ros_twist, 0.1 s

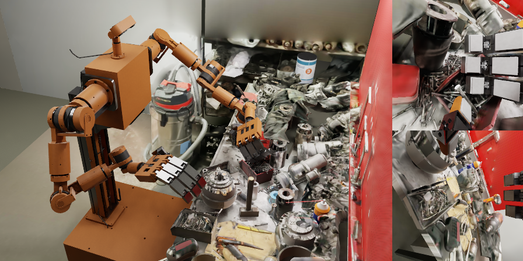R 465 -356 209, 55 25 -80, -37 93 3, 114, tips -129 -32 147, -226 -161 109, -205 -195 105, -177 -220 91. L 650 72 59, 43 22 -88, 81 -53 26, 15, tips -134 68 121, -118 89 115, -88 110 116, -65 134 105. Camera 915 -1471 1281, -28 78 -56, 94 34 0

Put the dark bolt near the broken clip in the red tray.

right_twist: {linear: {x: 0.000, y: 0.000, z: 0.000}, angular: {x: 0.00, y: 0.00, z: 0.00}}
right_gripper: {position: 0.114}
right_thumb: {thumb_x: 0.000, thumb_y: 0.000, thumb_z: 0.000}
right_index: {index_x: 0.000, index_y: 0.000, index_z: 0.000}
right_middle: {middle_x: 0.000, middle_y: 0.000, middle_z: 0.000}
right_ring: {ring_x: 0.000, ring_y: 0.000, ring_z: 0.000}
left_twist: {linear: {x: -0.001, y: -0.005, z: 0.004}, angular: {x: 0.00, y: 0.00, z: 0.00}}
left_gripper: {position: 0.013}
left_thumb: {thumb_x: 0.000, thumb_y: 0.000, thumb_z: 0.000}
left_index: {index_x: 0.000, index_y: 0.000, index_z: 0.000}
left_middle: {middle_x: 0.000, middle_y: 0.000, middle_z: 0.000}
left_ring: {ring_x: 0.000, ring_y: 0.000, ring_z: 0.000}
